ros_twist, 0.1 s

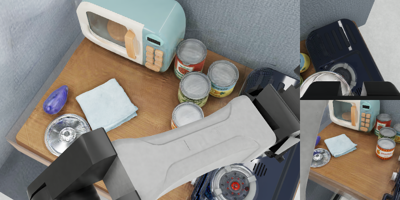R 382 -242 116, 46 -21 -86, -40 -92 1, 6. Camera 95 -153 769, 36 20 -91, 47 -88 0

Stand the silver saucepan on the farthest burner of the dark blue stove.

twist: {linear: {x: 0.043, y: -0.067, z: -0.051}, angular: {x: -0.03, y: -0.01, z: -0.07}}
gripper: {position: 0.000}
